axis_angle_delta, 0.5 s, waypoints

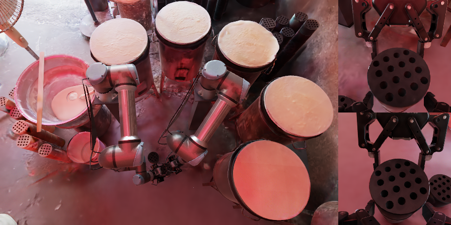R -409 -66 201, -22 51 -83, 91 41 1, 80. L -439 0 200, 22 -51 -83, -92 -40 0, 81. Camera -571 -51 1834, 37 -1 -93, -3 -100 0

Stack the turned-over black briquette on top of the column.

right position: 0.2 -0.4 0.0; rotation: 0.70 -0.09 -0.71 0.5; gripper: 8.8
left position: -0.2 0.5 0.0; gripper: 8.8
